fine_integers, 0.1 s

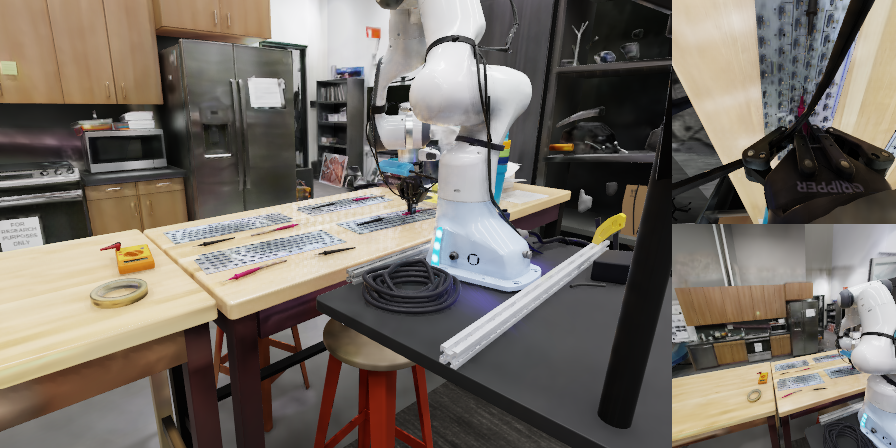R 369 -321 19, -1 -7 -100, 99 -13 0, 10. Camera -413 720 358, 71 -64 -29, -67 -74 -1
36941,-32139,1902,23342,20384,-798,993

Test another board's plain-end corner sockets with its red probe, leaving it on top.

36907,-32242,2221,23316,20365,-869,0
